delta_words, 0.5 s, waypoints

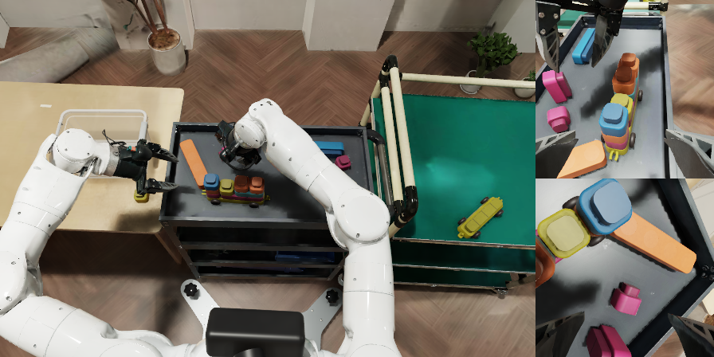R -77 948 573, -32 92 24, -72 -40 56, 62. L -226 901 472, 78 62 12, 13 4 -99, 67. Camera 1199, 2 89 45, 100 -3 0

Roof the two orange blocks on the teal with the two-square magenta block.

R right 36 down 18 away 40 tipaway 20 ccw 23 tipright 13 open 1 L right 0 open 1
